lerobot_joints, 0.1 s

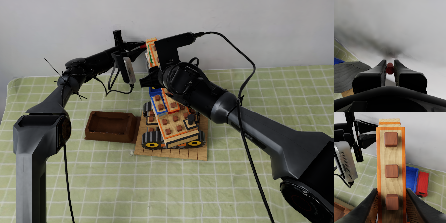R joints 43 115 -99 -36 36 52, 460 40 212, 72 25 -64, 32 -95 -1, 31. L joints 2 149 -122 81 -54 -2, 633 119 147, 59 -80 -15, 41 13 90, 12. Camera 13 -3 711, 54 5 -84, 1 -100 -5
{"right_j1.pos": 43.2, "right_j2.pos": 115.3, "right_j3.pos": -99.3, "right_j4.pos": -36.2, "right_j5.pos": 35.9, "right_j6.pos": 51.7, "right_grip.pos": 31, "left_j1.pos": 1.6, "left_j2.pos": 148.9, "left_j3.pos": -122.1, "left_j4.pos": 81.1, "left_j5.pos": -53.9, "left_j6.pos": -1.9, "left_grip.pos": 12}

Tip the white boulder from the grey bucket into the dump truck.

{"right_j1.pos": 43.5, "right_j2.pos": 116.3, "right_j3.pos": -100.2, "right_j4.pos": -37.7, "right_j5.pos": 37.1, "right_j6.pos": 54.5, "right_grip.pos": 27, "left_j1.pos": 1.0, "left_j2.pos": 149.6, "left_j3.pos": -124.4, "left_j4.pos": 82.8, "left_j5.pos": -55.0, "left_j6.pos": -3.3, "left_grip.pos": 7}
